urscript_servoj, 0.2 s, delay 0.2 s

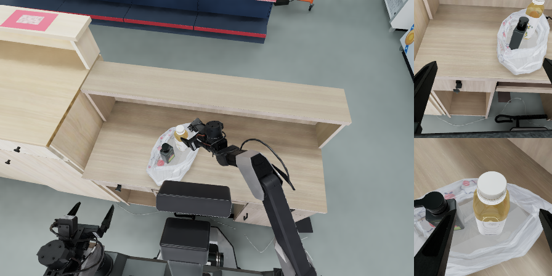R joints 38 136 -97 -22 9 -17, 499 67 210, 56 70 -43, 78 -63 -1, 79. L joints -1 1 -1 0 0 -1, 137 336 294, 96 -2 -26, -1 -100 5, 106. Camera 9 -28 1030, 50 2 -87, 7 -100 2
servoj([0.6691, 2.3658, -1.6949, -0.3794, 0.1607, -0.2888]) # right
rq_move(66) # right
servoj([-0.0113, 0.0161, -0.0161, -0.0037, 0.0000, -0.0120]) # left
rq_move(0) # left

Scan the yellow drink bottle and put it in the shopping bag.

halt
